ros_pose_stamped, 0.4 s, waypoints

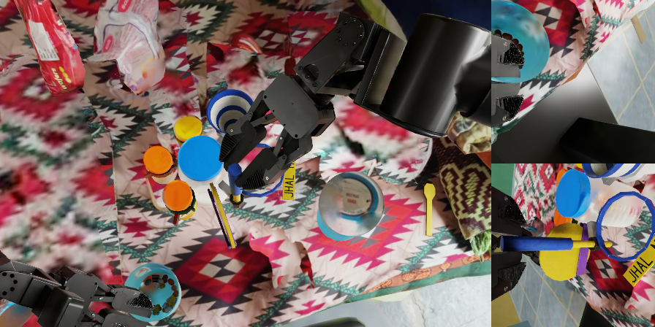R 369 -31 264, -26 68 -69, -93 -36 0, 19. L 216 175 67, -36 -61 -70, -82 57 -8, 7. Camera 158 6 865, 34 -8 -94, -23 -97 0
right_pose: {position: {x: 0.3685, y: -0.0309, z: 0.2637}, orientation: {x: -0.756, y: 0.521, z: 0.327, w: 0.223}}
right_gripper: {position: 0.0188}
left_pose: {position: {x: 0.2162, y: 0.1754, z: 0.0674}, orientation: {x: 0.412, y: -0.826, z: 0.210, w: 0.323}}
left_gripper: {position: 0.0065}

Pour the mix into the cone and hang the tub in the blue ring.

right_pose: {position: {x: 0.3685, y: -0.0310, z: 0.2550}, orientation: {x: -0.756, y: 0.521, z: 0.327, w: 0.223}}
right_gripper: {position: 0.0000}
left_pose: {position: {x: 0.2162, y: 0.1755, z: 0.0675}, orientation: {x: 0.412, y: -0.826, z: 0.210, w: 0.323}}
left_gripper: {position: 0.0000}
